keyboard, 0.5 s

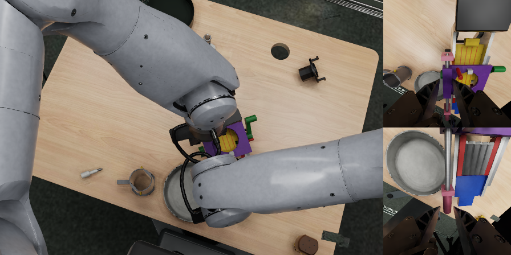R 81 859 65, 16 99 -6, 95 -13 29, 27. L 31 822 213, 2 100 -7, 95 0 32, 26. Camera 937, 0 96 29, 100 0 0

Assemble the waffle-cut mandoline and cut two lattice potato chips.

R> w1 L> x1
